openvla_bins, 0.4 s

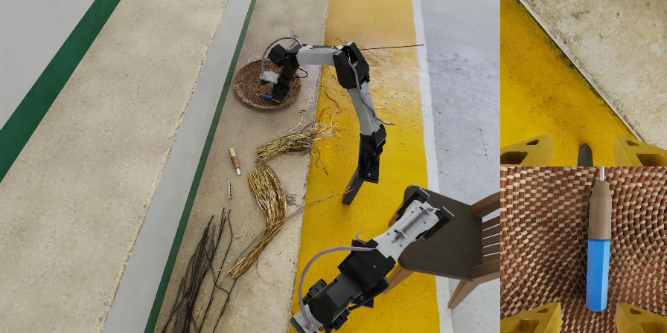R 116 -310 1501, -26 48 83, 23 -81 54, 32. L 154 372 841, -32 69 64, -63 -67 41, 35. Camera 1153, 0 -53 -85

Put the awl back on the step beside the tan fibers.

124 120 121 129 130 127 88 128 128 128 128 128 128 97
